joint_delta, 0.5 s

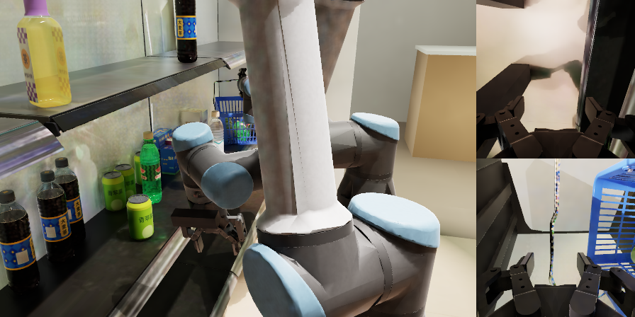R joints -244 -11 38 -202 -90 90, 573 -1106 277, 44 -90 -6, -3 6 -100, 55. L joints -226 -74 144 -166 -103 -137, 322 33 90, -9 -23 -97, 100 0 -9, 76. Camera 77 765 584, 25 -91 -34, -97 -26 0

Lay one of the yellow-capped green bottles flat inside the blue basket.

R501437647416499500505 L500500500500500500501
